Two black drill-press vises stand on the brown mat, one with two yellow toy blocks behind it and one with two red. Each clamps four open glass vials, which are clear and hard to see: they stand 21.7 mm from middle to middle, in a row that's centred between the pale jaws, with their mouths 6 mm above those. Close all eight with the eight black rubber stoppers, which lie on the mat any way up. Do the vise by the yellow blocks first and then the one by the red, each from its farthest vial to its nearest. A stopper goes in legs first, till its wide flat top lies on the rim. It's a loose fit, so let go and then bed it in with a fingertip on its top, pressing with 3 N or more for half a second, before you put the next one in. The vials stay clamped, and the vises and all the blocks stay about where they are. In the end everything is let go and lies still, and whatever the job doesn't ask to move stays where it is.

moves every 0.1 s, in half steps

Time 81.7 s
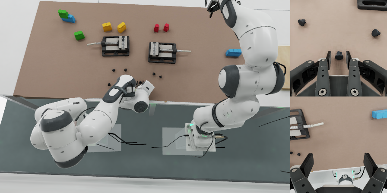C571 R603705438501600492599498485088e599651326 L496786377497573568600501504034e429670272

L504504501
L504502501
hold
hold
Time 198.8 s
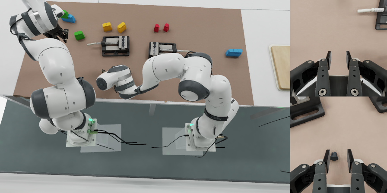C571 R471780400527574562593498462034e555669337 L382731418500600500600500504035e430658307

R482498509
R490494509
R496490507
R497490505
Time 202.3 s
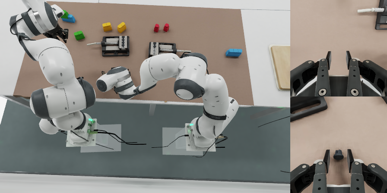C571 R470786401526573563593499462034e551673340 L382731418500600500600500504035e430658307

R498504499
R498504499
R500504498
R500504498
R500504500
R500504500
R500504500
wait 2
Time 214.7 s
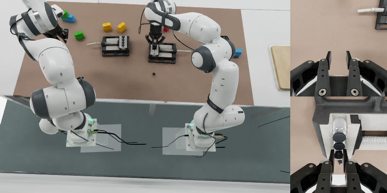C571 R519773435498587451600500496022e581682371 L382731418500600500600500504035e430658307

R502484500502500500513
R503476495
R503472489
R502470485
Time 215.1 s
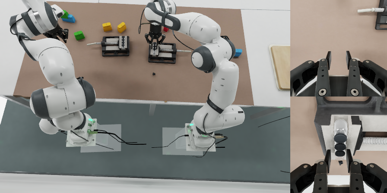C571 R519773435498588452600500496031e581682370 L382731418500600500600500504035e430658307

R504474484
R504480484
R506482484
R506484484
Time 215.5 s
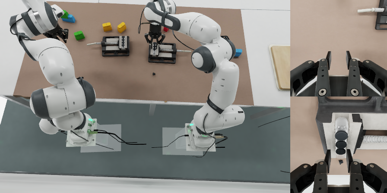C571 R519772435498588453600500496031e581681370 L382731418500600500600500504035e430658307

R507484486
R505484486
R505482488
R505482488
R505482488
R505482488
R505482488
R507484488
R507486488
R508492490
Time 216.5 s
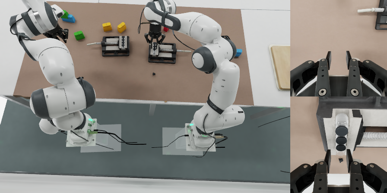C571 R519770434498588453600500496031e581680369 L382731418500600500600500504035e430658307

R506496492
R507498494
R505500497
R505498497
R505498497
R505498497
R505498497
R505498497
R505498497
R505498497
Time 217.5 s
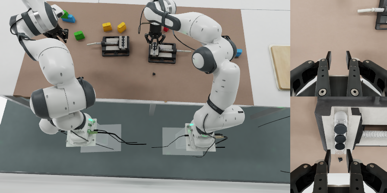C571 R519770433498588452600500496031e582680369 L382731418500600500600500504035e430658307

R503498497
hold
hold
hold
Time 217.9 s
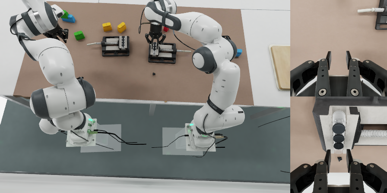C571 R520770433498588452600500496031e582680369 L382731418500600500600500504035e430658307

R498502500500502500473
R498506500500502500473
R498510500500502500475
R498514500500502500493
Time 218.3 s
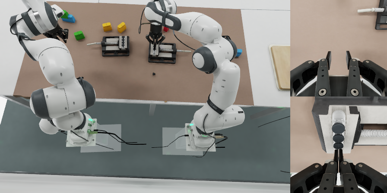C571 R520770433498587451600500496004e582680369 L382731418500600500600500504035e430658307

R499516502
R497518505
R496520507
R494522508
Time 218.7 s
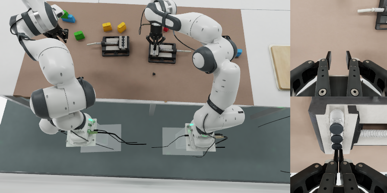C571 R520771432499587451600499496004e582680369 L382731418500600500600500504035e430658307

R492522510
R492524510
R492526510
R492528510
R492532510
R494536510
R494540510
R494542510
R494542510
R494542510
R494542510
R494542510
R494542510
R494542510
R494542510
R494542510
R494542510
R494542510
R494542510
R494542510
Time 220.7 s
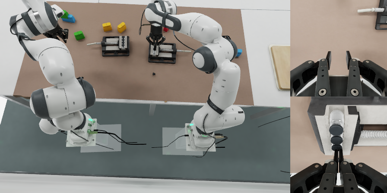C571 R520772432498587451600499496004e582680369 L382731418500600500600500504035e430658307

R494532510502500501530
R494520510502500501530
R494506510502500501529
R494490510502500501515
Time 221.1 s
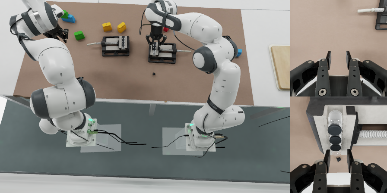C571 R521772432498587451600499495033e582680368 L382731418500600500600500504035e430658307

R490482502506490500500
R490476494509482502500
R492480477515460500500
R496490460518440500500
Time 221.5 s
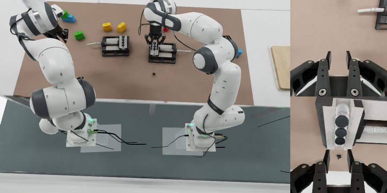C571 R519769430500588452600502504034e582677366 L382731418500600500600500504035e430658307

R504500443523416494500
R506506435527400491500
R509506428524392488500
R509504428519388485500
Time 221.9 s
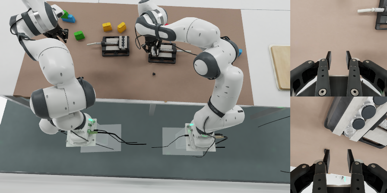C571 R518769418521591464588499547034e579670358 L382731418500600500600500504035e430658307

R511506429512386481500
R511512435507386478500
R508524440498386474500
R506532441493388471500
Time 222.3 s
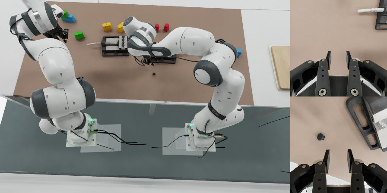C571 R519771404546587481550492586034e575665350 L382731418500600500600500504035e430658307

R504538450488400468500
R502538458486410468500
R498530474487428472500
R493528487486440477500
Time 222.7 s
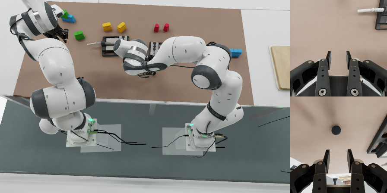C571 R521776393563578497510496599034e571665347 L382731418500600500600500504035e430658307

R488522501489456482500
R484520512493466487500
R481518521496476493500
R480516526499484496500
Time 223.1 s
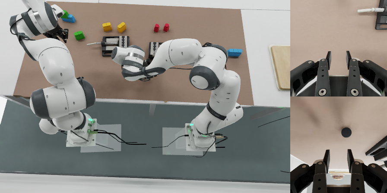C571 R522778391567574501498501600034e568666347 L382731418500600500600500504035e430658307

R480512528501488498500
R480510528503488497500
R479508530503488497500
R478508528504488499500
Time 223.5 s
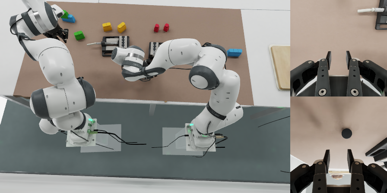C571 R522778391568573501497502600034e568667347 L382731418500600500600500504035e430658307

R476506529504488499500
R476506529504490499500
R476506529502490500500
R476506527502490500500
R476506527502490500500
R476506527504490499500
R476506527504490499500
R476506527504490499500
R476506527504490499500
R476506529504490499500
R477506524502492500500
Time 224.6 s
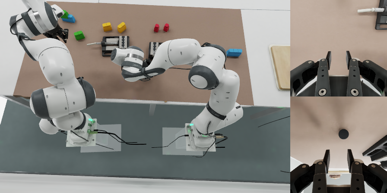C571 R521779392568573504495500600034e568667348 L382731418500600500600500504035e430658307

R482506517
R487504514
R489502513
R489500513
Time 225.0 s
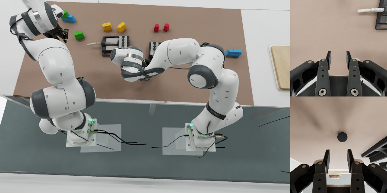C571 R520779393568573504494500600034e567668349 L382731418500600500600500504035e430658307

R491500513
R490500511
R492500508
R494500508
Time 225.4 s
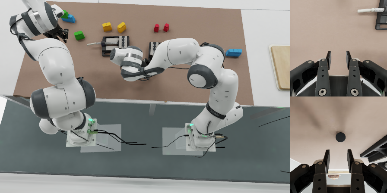C571 R520779393568573504494500600034e567668349 L382731418500600500600500504035e430658307

R494500508
R494500508
R494500508
R493500506
R493500506
R495500505
R495500505
R497500505
R497500505
R497508505
R497516503
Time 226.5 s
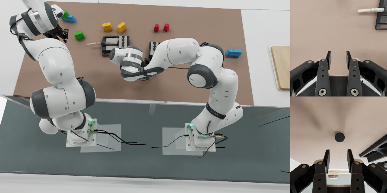C571 R520779394568573504493500600034e567669349 L382731418500600500600500504035e430658307

R497524503
R495530503
R495532505
R493532506
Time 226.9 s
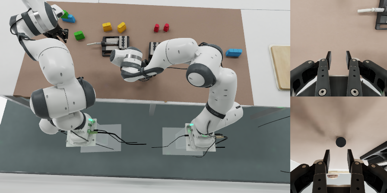C571 R520782393569572504492502600034e566670351 L382731418500600500600500504035e430658307

R491530506
R491526506
R492522508505502503500
R492518508505502505500
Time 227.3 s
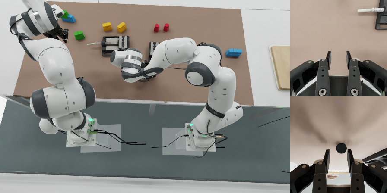C571 R520785393569572504492503600034e565671352 L382731418500600500600500504035e430658307

R492516508505502505500
R492514508505502505500
R494512508505502503500
R494510508505502503500
R494510508505502503500
R494510508505502503500
R494510508505502503500
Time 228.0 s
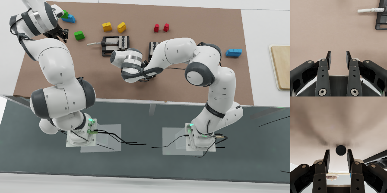C571 R520786393569572504491503600034e565672352 L382731418500600500600500504035e430658307

R494510508505502503500
R495508505505502503500
R497506503
hold
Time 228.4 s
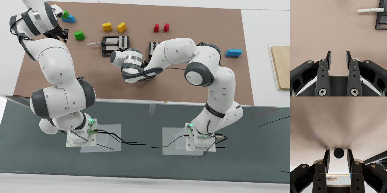C571 R519787394568573505492501600034e565672352 L382731418500600500600500504035e430658307

hold
hold
hold
R500498500502500500466
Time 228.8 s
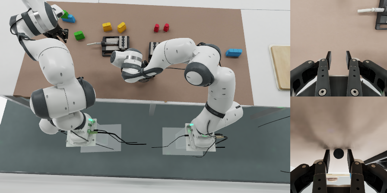C571 R519787394568573505492501600033e565672352 L382731418500600500600500504035e430658307

R500498500500500500466
R500498500500500500467
R502498500500500500483
R502498500500500500483
R502498500500500500483
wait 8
R502490500
R502480500
R501460506493496504490
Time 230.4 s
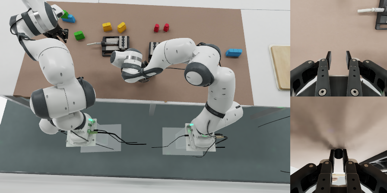C571 R519787394568573505492500600018e565672352 L382731418500600500600500504035e430658307

R501438512484490508490
R502412526465478517490
R506392533449470525490
R508392541433458537490
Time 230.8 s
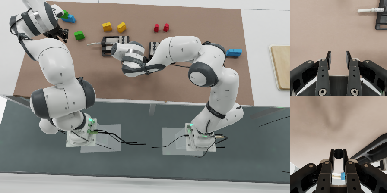C571 R518777400562578502480514597018e570668351 L382731418500600500600500504035e430658307

R508400549423450546490
R503422553421440555490
R499442554420436559490
R493462553425432564490
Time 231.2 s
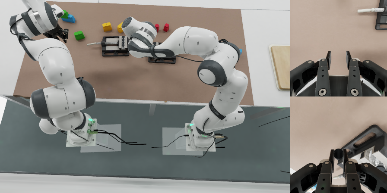C571 R521765411544589487446538575018e579664350 L382731418500600500600500504035e430658307

R488474552429432569490
R481492554432430575490
R475506558435430578490
R470522555443436576490
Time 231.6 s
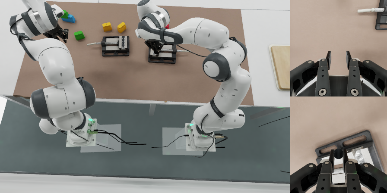C571 R523763421523593471414533538018e587667357 L382731418500600500600500504035e430658307

R467530549449444575490
R466530535458454564490
R467522525465464556490
R470510512474474544490
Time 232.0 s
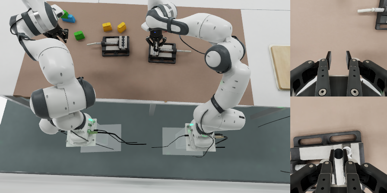C571 R522769429506591460401512512018e592676367 L382731418500600500600500504035e430658307

R472498503478480534490
R476492494483488523490
R479488489486494518490
R480488484487496514490
